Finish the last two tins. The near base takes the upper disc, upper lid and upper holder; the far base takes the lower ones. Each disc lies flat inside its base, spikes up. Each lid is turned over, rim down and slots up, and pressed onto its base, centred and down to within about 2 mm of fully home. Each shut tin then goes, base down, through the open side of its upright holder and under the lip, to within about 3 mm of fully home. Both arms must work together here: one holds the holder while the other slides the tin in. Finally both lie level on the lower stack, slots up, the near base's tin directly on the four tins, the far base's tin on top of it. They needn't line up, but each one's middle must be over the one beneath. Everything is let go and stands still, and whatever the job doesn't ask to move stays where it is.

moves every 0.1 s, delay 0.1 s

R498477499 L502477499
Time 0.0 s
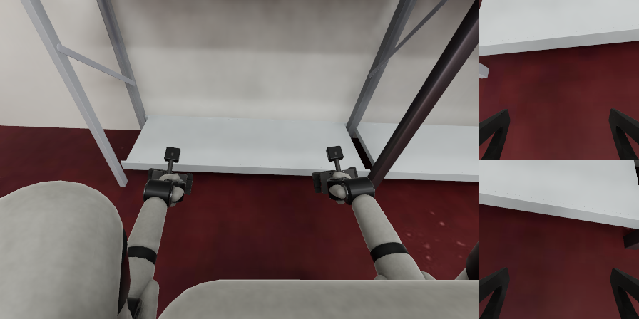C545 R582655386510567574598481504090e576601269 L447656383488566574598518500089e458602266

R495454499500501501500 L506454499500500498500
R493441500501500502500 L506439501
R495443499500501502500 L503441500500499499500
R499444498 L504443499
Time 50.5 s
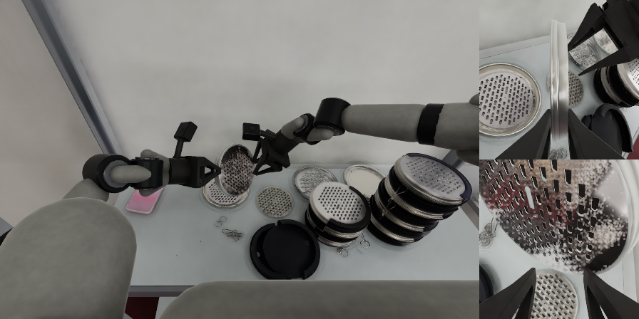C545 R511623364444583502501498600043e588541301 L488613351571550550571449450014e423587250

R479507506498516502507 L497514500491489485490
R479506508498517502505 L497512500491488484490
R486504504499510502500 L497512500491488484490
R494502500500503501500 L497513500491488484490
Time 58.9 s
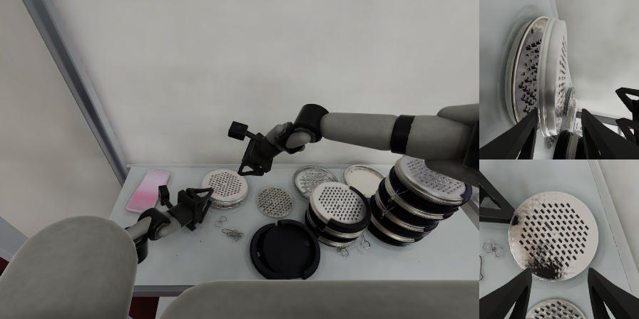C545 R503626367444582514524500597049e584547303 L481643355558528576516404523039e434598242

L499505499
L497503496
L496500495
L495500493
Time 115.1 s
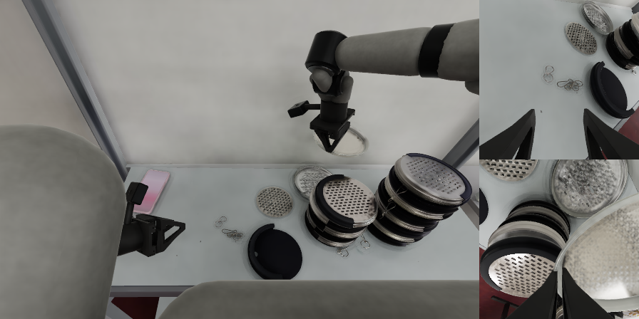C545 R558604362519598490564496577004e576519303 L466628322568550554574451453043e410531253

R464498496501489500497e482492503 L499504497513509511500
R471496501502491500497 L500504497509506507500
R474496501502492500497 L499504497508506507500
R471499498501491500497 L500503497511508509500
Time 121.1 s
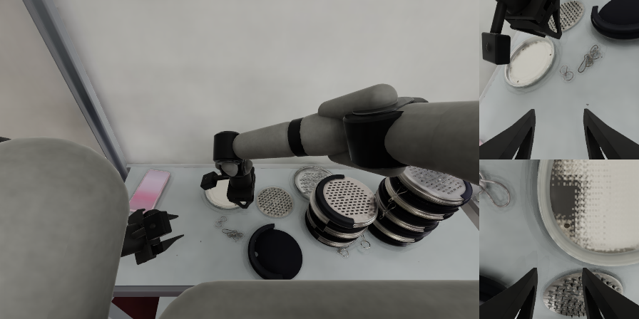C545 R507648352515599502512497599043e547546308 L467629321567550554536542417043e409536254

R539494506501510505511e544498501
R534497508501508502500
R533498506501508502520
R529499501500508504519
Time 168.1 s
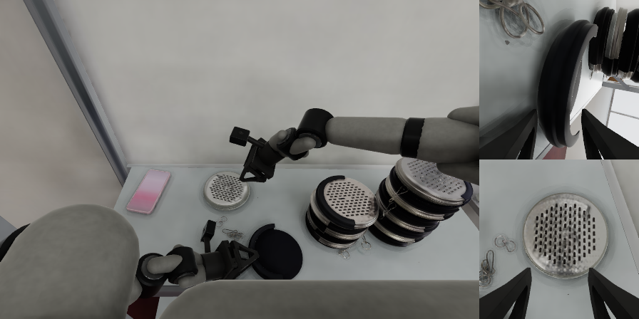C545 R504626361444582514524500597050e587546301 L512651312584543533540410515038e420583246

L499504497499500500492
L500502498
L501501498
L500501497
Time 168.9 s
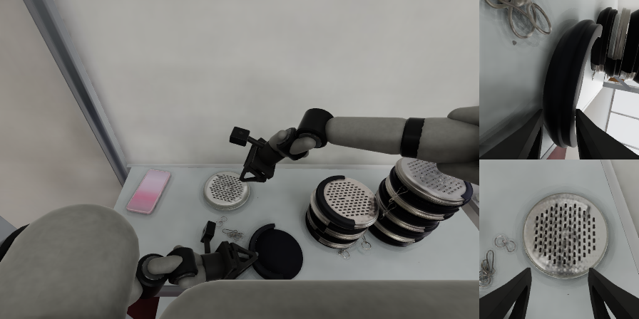C545 R504626361444582514524500597050e587546301 L512652312584543533540410516028e421583245

L500501498499500500472
L500501498
L500501498
L500501498
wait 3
L499490499
L499479499
L485477503501494500490
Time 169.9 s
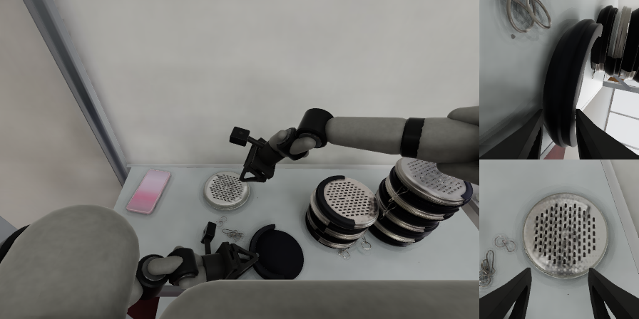C545 R504626361444582514524500597050e587546301 L512651310584544532540410517028e420582245

L472477512503487499490
L474485509502489500490
L475489507502490499490
L470488511503487498490
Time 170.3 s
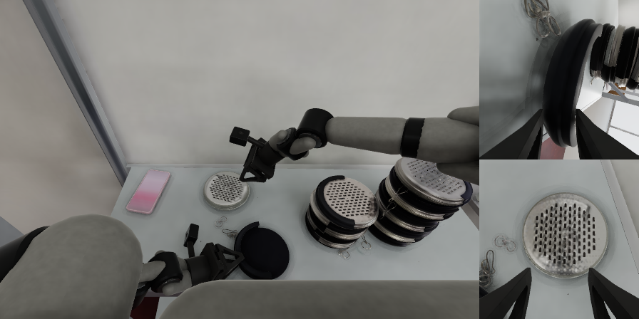C545 R504626361444582514524500597050e587546301 L502647310579546542540411523028e414572244

L469490511503487499490
L469491509502487499490
L468489510503486498490
L471489510503488499490
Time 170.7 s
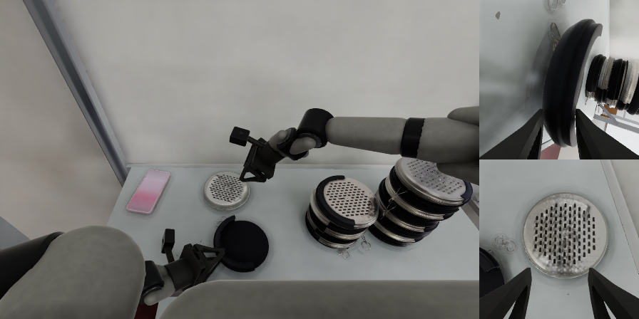C545 R504626361444582514524500597050e587546301 L489646312569545556534411530028e409562245

L472491511502489500490
L470490514502488499490
L467490516503487499490
L468490521504490500490
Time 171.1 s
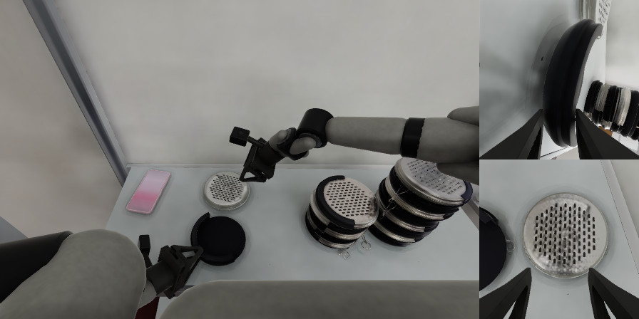C545 R504626361444582514524500597050e587546301 L476646313559546567528411536028e407553248

L468490528504492500490
L468491531504493500490
L482489525505496499490
L485489527505498499490
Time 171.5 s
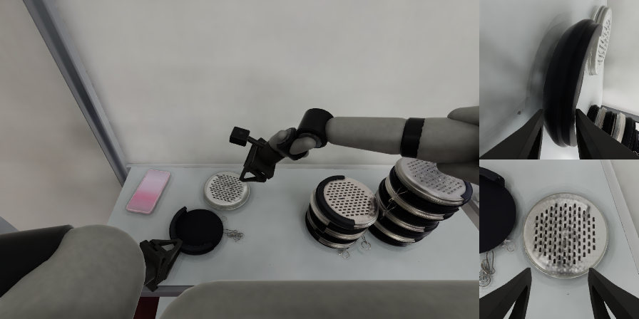C545 R504626361444582514524500597050e587546301 L463648319550547573525412539028e407549250

L484490529504498498490
L480489535505497499490
L487485535506498499490
L495483529506499499490
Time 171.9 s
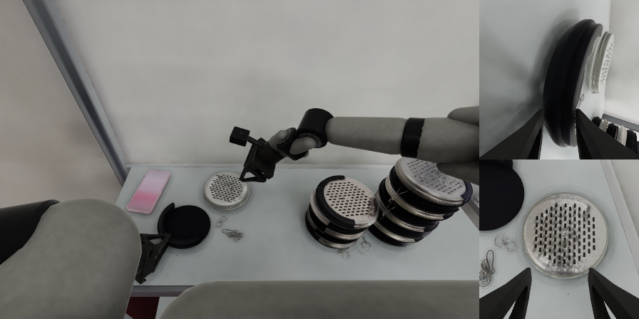C545 R504626361444582514524500597050e587546301 L454650324548548574525412541028e408549251

L499488523505500498490
L500494519504500497490
L498497517504499498490
L499495516504499499490
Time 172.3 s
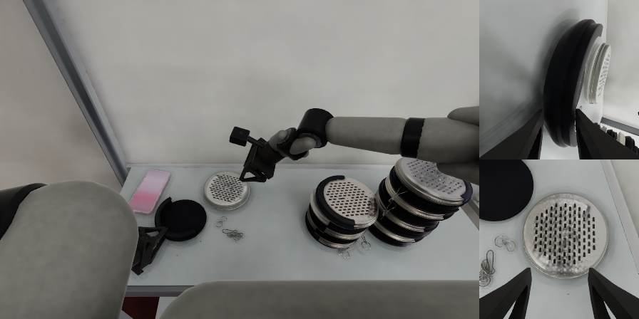C545 R504626361444582514524500597050e587546301 L451650329547547574525412540028e409550252

L502493513504499498490
L502495510503500499490
L503497508503500499490
L503500507
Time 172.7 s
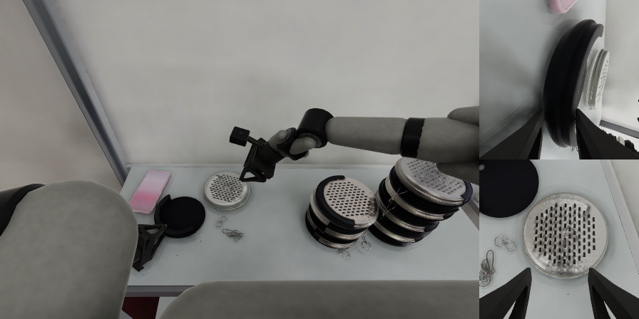C545 R504626361444582514524500597050e587546301 L450651331547545576524411539028e409553253

L503501506
L502500505
L502499502
L502500500
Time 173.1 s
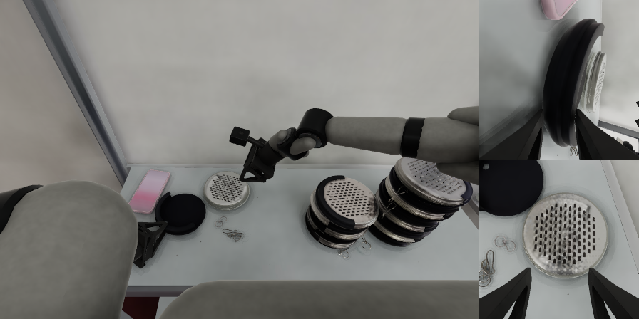C545 R504626361444582514524500597050e586546301 L451651333547543577523410537028e409554253

L502500500
L502499500
L502499500
L502499501
L502499500
L502500500
L502499500
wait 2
L502499500
R504509504500495495505 L502500500
R509519508499489490505 L502500500
R511524510499487488508
R508522510500486488506 L502500500499500500490
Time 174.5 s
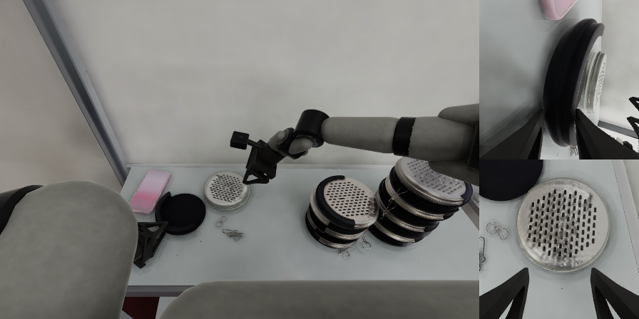C545 R507632364450586508516500599056e583546303 L451651333547543577523410537028e409554253

R507522509500486488508
R508522509499486488506
R509523509499487488508
R509524509499487487505
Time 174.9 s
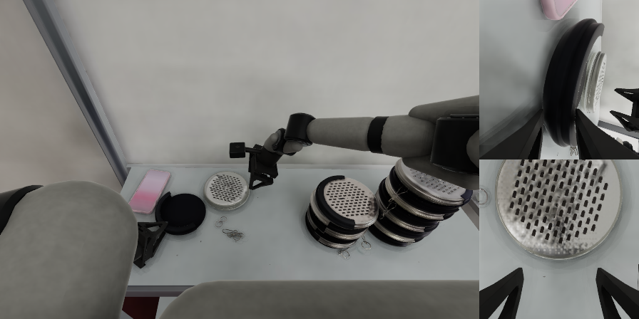C545 R511642368464593500497499600066e573548306 L451651333547543577523410537028e409554253

R502526504499491492500
R496529498499495497500
R494523495
R494514497
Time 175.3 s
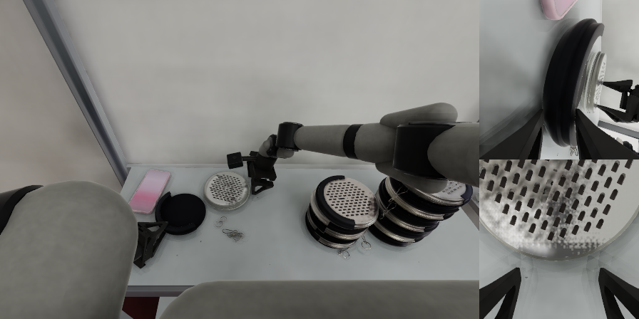C545 R512652370473596497487500599069e564552308 L451651333547543577523410537028e409554253

R491504499
R490500499
R492500498
R494500499
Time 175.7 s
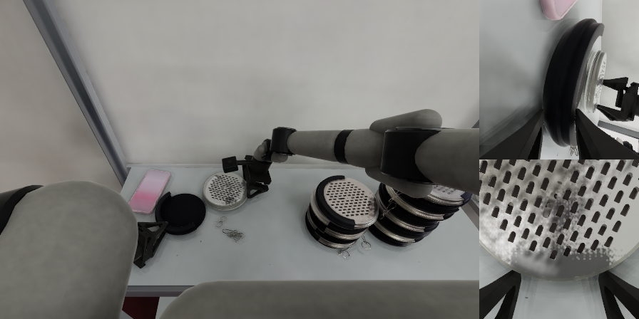C545 R508654369473596496486500599069e560555308 L451651333547543577523410537028e409554253

R493500501
R493501503500499498500
R494500504
R494500503499498499500
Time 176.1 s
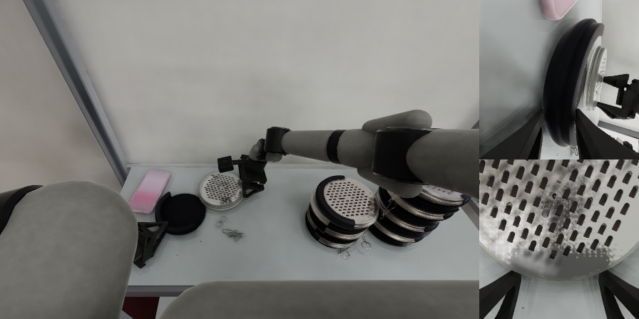C545 R505654370474596497486500599069e558555308 L451651333547543577523410537028e409554253

R493500502
R492500502500498500500e493503500
R492500500e495503500
R494500498
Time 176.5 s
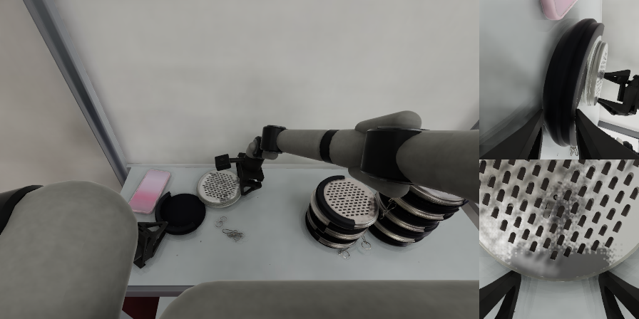C545 R504654372475597497485499599069e555556308 L451651333547543577523410537028e409554253

R495500497
R496500497
R496500497
R496500496
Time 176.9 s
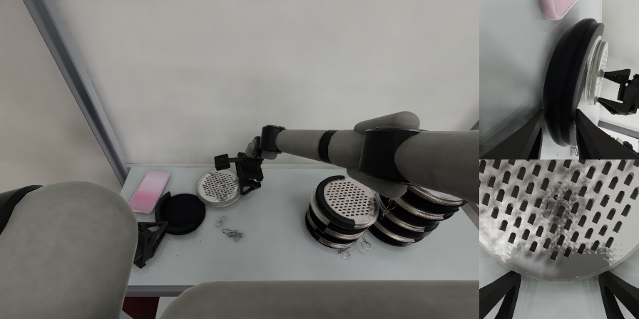C545 R503654372475597497485499599069e554556308 L451651333547543577523410537028e409554253

R496500497
R497500497
R497500497
R498500498
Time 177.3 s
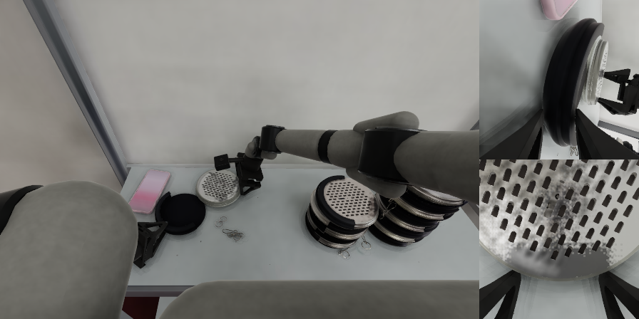C545 R503654372475597496484500599069e554556308 L451651333547543577523410537028e409554253

R498500498
R498500498
R498500499
R498499499
R498500499
hold
R493500499500492500500
R489500500500486500500
R490498502501488499500
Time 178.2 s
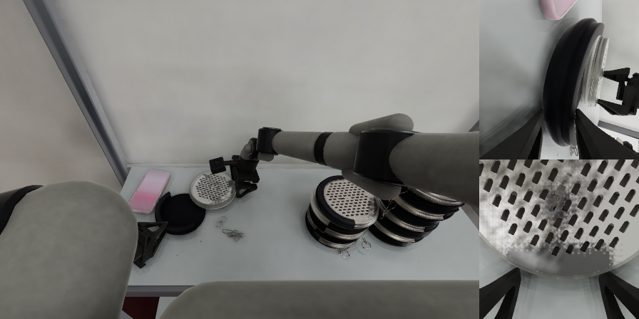C545 R498654369473596492475501597069e551557308 L451651333547543577523410537028e409554253

R490498499501491498500
R486499495501490498500
R484499495502490499500
R486499496502491499500
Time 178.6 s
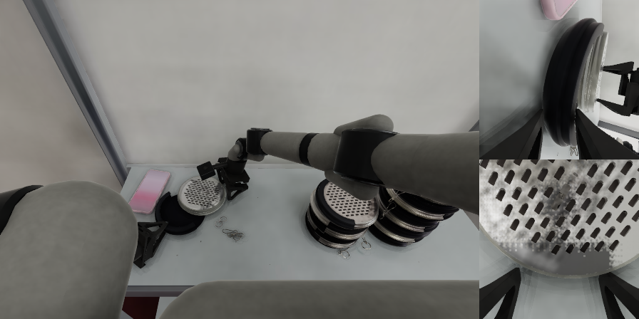C545 R490654366475596488458501591069e545557308 L451651333547543577523410537028e409554253

R488499496501492499500
R497500501501496498500
R506500506
R515501510
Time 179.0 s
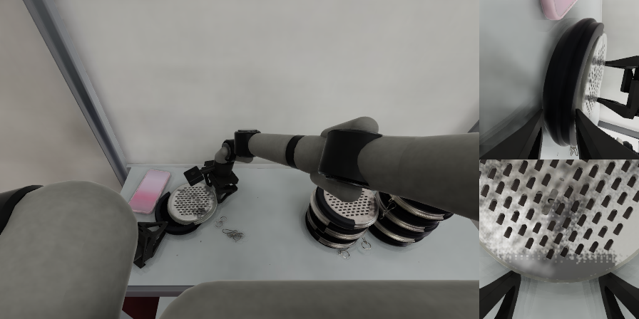C545 R482653362476596485448500585069e540557307 L451651333547544577523410537028e409554253

R516501510501502498500
R515502508501502498500
R509501504501502498500
R504500500502502498500
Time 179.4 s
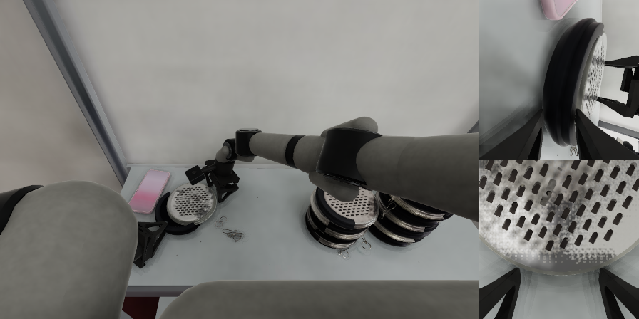C545 R483654363476596485447500585069e539557307 L451651333547544577523410537028e409554253

R504498503502503498500
R504496507503503499500
R506496508503503498500
R505497506503502498500
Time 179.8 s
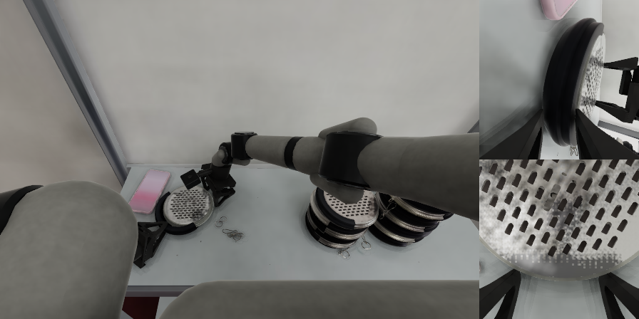C545 R480654359476596483447502585069e540557307 L451651333547544577523410537028e409554253

R507497508502503498500
R507497509503503498500
R506498508503503498500
R504497507503502499500
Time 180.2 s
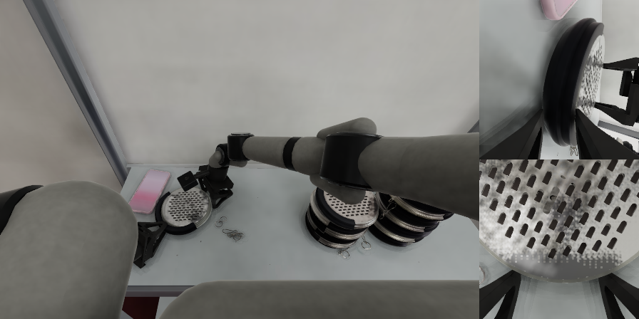C545 R479654358477596483447502585069e540557307 L451651333547544577523410537028e409554253

R506498508502503499500
R508498509502503499500
R510499510502503498500e506500501
R511499510503503498500
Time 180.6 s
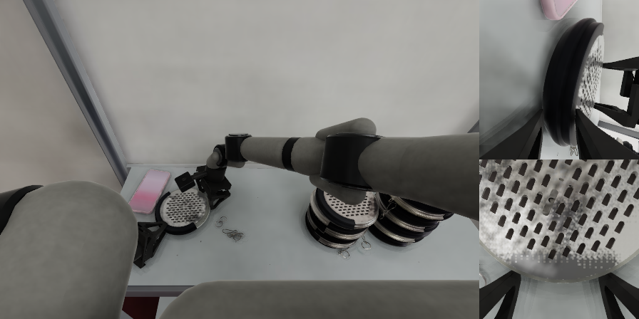C545 R477653357476596484447501585069e540558307 L451651333547544577523410537028e409554253

R511500509502502498500
R514502509502503498500
R513502509502503498500
R510500508
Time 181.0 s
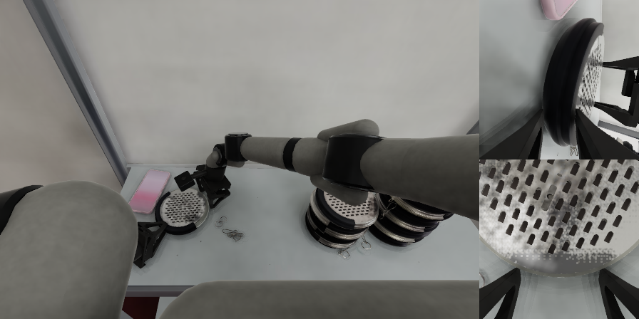C545 R478653358477596485448501585069e541558307 L451651333547544577523410537028e409554253

R504498505
R502497504
R501498503
hold
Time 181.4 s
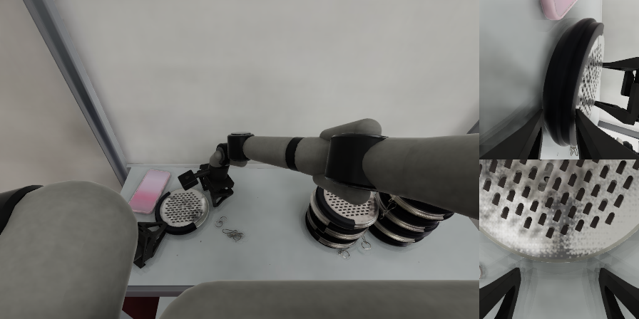C545 R480653359477596486449500586069e542558307 L451651333547544577523410537028e409554253

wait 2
R495499497
R491499493
R489499490
R490499492
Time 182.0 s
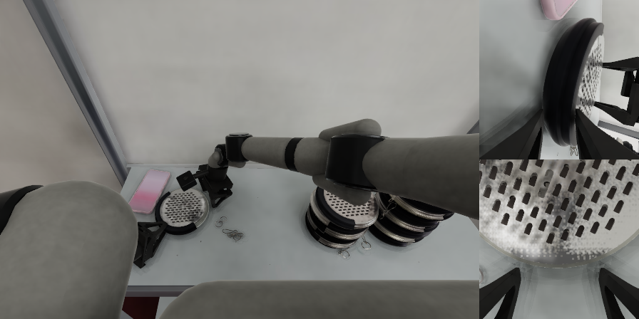C545 R477653357477596487449500586069e542558307 L451651333547544577523410537028e409554253

R493500494
R496501495
R494500494
R493500494
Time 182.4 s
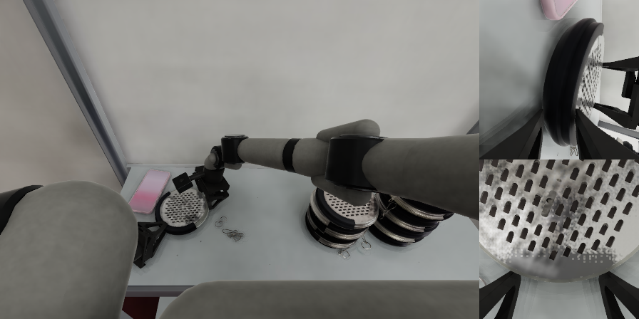C545 R476653357478597487450500586069e542558307 L451651333547544577523410537028e409554253

R492500493
R490500492
R492500493
R495501494
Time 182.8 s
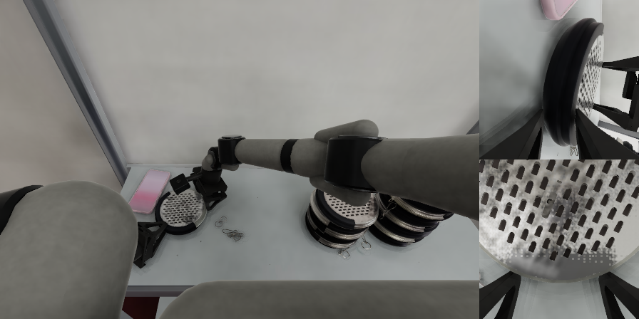C545 R475653356478597488450500586069e542558307 L451651333547544577523410537028e409554253

R495501494
R495500495
R495500495
R495500494
R495500495
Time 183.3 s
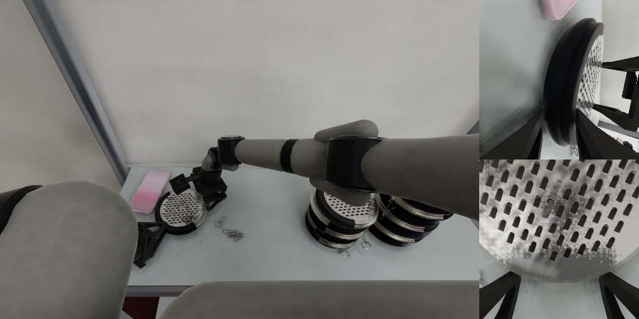C545 R475653356478597488450500587069e542558307 L451651333547544577523410537028e409554253

R495500495
R495500496
R496500496
R496500496
R496500496
R496500496
R496500496
R496500496
R496500496
R496500496
R502500501
R507500506
R512486509
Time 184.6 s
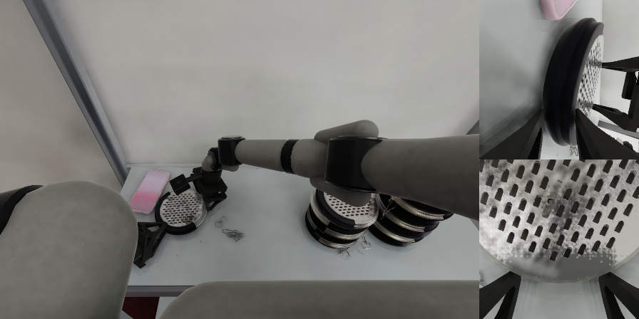C545 R475653356477596487449499586069e543557307 L451651333547544577524410537028e409554253

R515472511
R518462516
R526464519502503497500
R534469519501507496500
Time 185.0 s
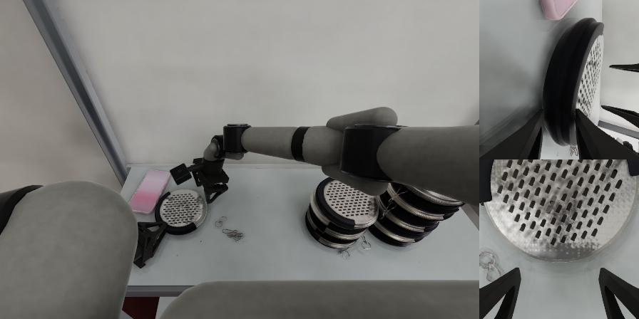C545 R476643357474596485448500586069e548553308 L451651333547544577523410537028e409554253

R539472519501508496500
R529481515502506497500
R529482513502507497500
R533480512501510497500
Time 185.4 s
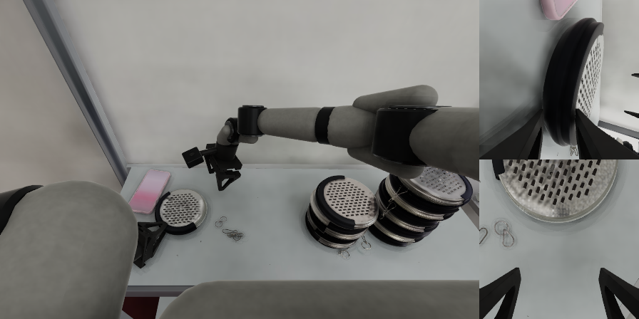C545 R485634360475596486455501589069e557547310 L451651333547544577523410537028e409554253

R539474517503512497500
R533481519503509497500
R532482516502508497500 L502494500501500500490
R533479513502510497500 L502488500502500498490
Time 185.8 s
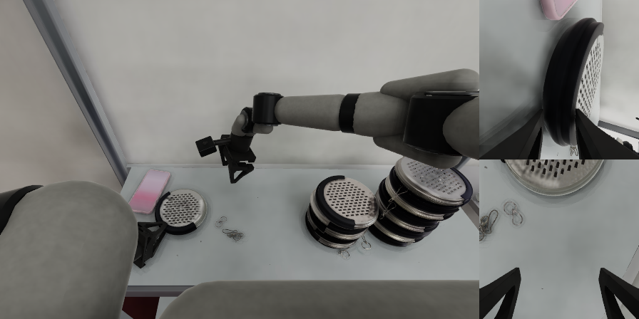C545 R494628362475596489465502594069e565541309 L451651333547544577523410537028e409554253

R539473516503512497500 L504483500504500497490
R532480516503509497500 L501483505505499497490
R537476516502511497500 L509472510507502497490
R545467517502515497500e528482490 L517462511508505496490
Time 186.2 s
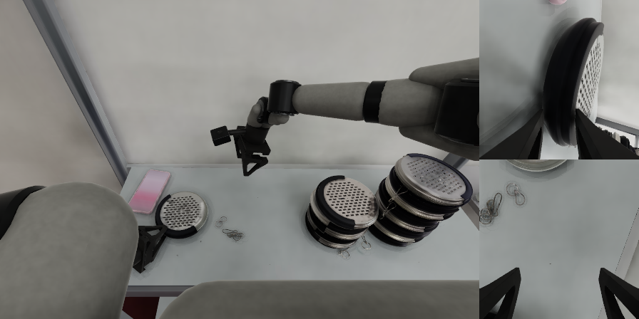C545 R504622364476597491477503597069e572536307 L452650330549542576522409537028e409552252

R549463520503516497500e529480489 L523462510507508497490
R548469519503514497500 L523465512506509499490
R541474513502512498500 L525468511504509499490
R526480511502508498500 L518474510504506499490
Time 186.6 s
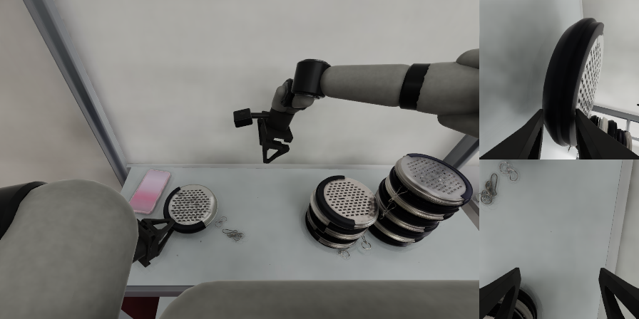C545 R521611368477597496496503600069e581530304 L461640330558538572522408531028e408547253

R528479511502508498500 L517475509504506499490
R535479510502510498500 L521473508504508499490
R543475513503511498500 L527468509504510499490
R533480513503508498500 L518473510504506499490
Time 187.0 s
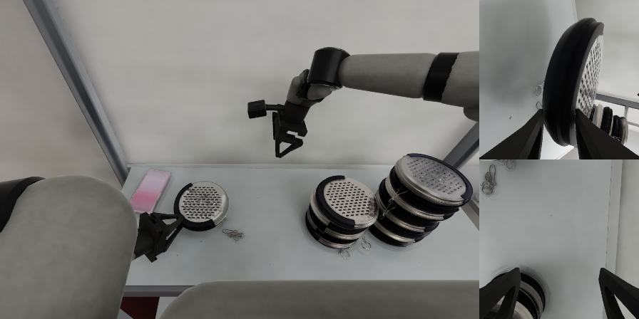C545 R528607369478598498504503600069e585527301 L467636330564538567524408530028e408545253

R532483510502508499500 L517473511505506500490
R535484507501508499500 L521472509504508500490
R545481508502510498500 L527466509504510499490
R534483508502508498500 L518472511505506499490
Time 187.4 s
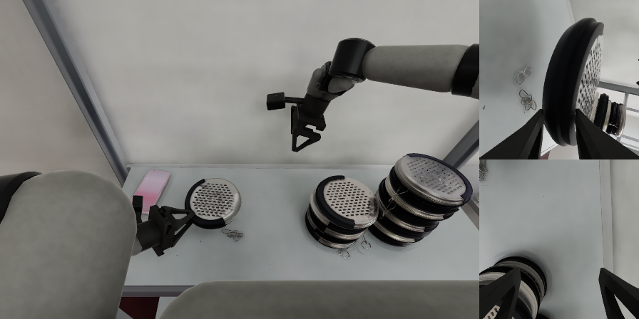C545 R539604371479598500513502599069e589524298 L474631329570538561526408528028e408544254

R531484507502507499500 L518473510505506499490
R535484506502507499500 L522472508504508499490
R545483507502509498500 L528467508504509498490
R534485507501507498500 L520473510505506498490
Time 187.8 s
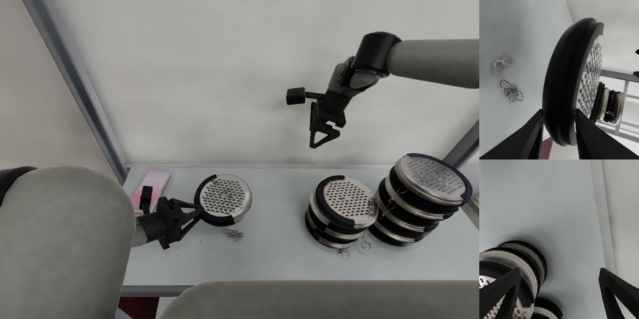C545 R551601371480598502522502598069e594522294 L480625330574539554529408526028e408542255

R530485506501506499500 L521475508505506498490e503495507
R536483507502507499500 L524474507504508499490e503496508
R546481507502509499500 L529468510505509499490
R536484507502507499500e510496490 L520471513506505499490
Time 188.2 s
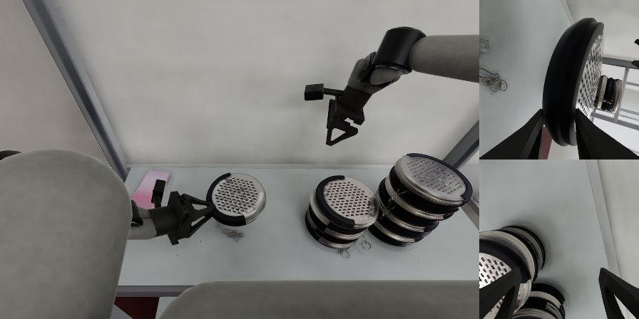C545 R562599372481598503529502596069e597520291 L487621329579538548531408523028e409542256

R534485506502507499500e509497491 L523477507504505498490
R538487504501507498500 L526480506503506499490
R545489502500509498500 L532475507504508498490
R537488505501507498500 L523477507505506498490
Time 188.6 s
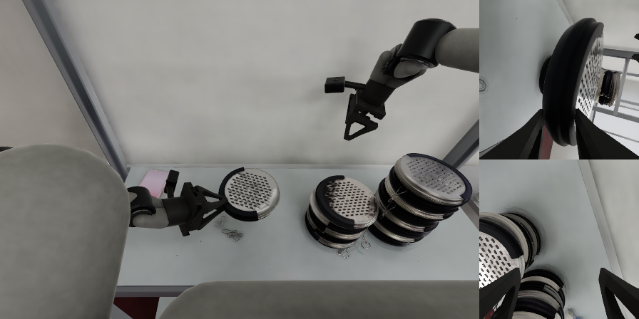C545 R573595373481598505536502593069e600519288 L494617330582539542532408521028e410545258

R536487505502507498500 L522480507505504498490
R538487504501507498500 L526483507504505499490
R546485505501509498500 L532480507504506498490e507510514
R538487504501507498500 L523481507504504498490e505503511
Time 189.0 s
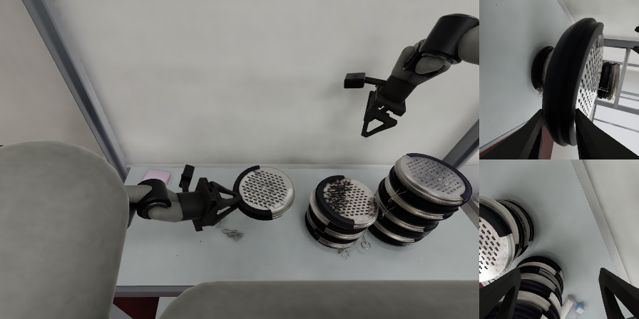C545 R584593373482598506544502590069e602518286 L503615330585538537533407518028e411550261

R520490503502503498500 L525484507504504499490
R509493502 L534486508504504499490
R507493502 L530485507504504498490
R507493502 L531485506503504498490
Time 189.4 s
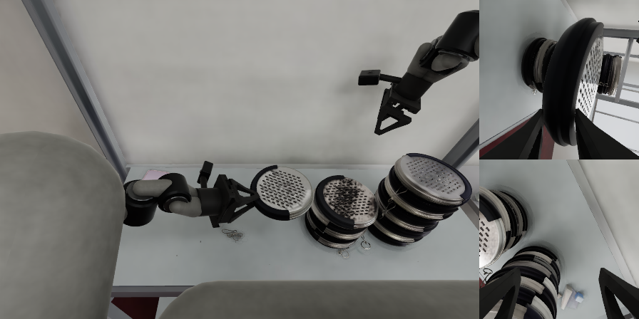C545 R590592374483598507548502588069e603518285 L513614331587537532534407516028e414556265

R507493503 L534487508503504499490
R507494502 L529486507504503498490
R505495502 L531483505504504497490
R504495502 L534486508504504499490
